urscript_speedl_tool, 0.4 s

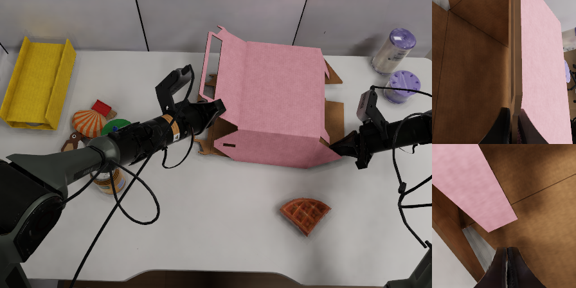R 292 831 354, -77 64 2, 36 40 84, 0. L 12 708 396, 68 45 57, 59 -81 -7, 2. Camera 863, 1 91 40, 100 -1 0

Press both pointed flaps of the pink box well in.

speedl(in_tool([-0.013, -0.022, -0.011, 0.00, 0.00, 0.10]), a=5) # right
rq_move(255) # right
speedl(in_tool([0.000, -0.001, 0.000, 0.00, 0.00, 0.00]), a=5) # left
rq_move(255) # left
